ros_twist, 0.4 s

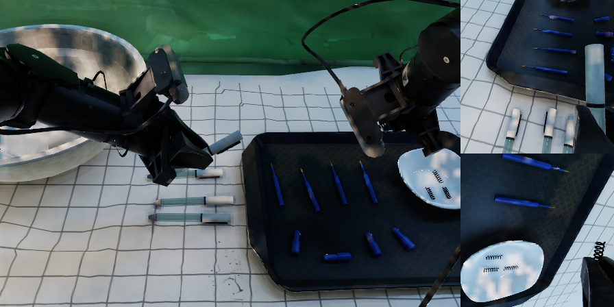R 421 -199 142, 45 -11 -88, 85 37 39, 5. L 349 73 146, 18 -75 -63, -96 -26 4, 13. Camera 9 48 518, 67 -3 -74, -1 -100 3

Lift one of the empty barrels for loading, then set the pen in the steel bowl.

right_twist: {linear: {x: 0.010, y: 0.089, z: 0.080}, angular: {x: -0.18, y: -0.37, z: 0.27}}
right_gripper: {position: 0.000}
left_twist: {linear: {x: 0.040, y: -0.011, z: 0.041}, angular: {x: -0.25, y: -0.02, z: 0.11}}
left_gripper: {position: 0.000}
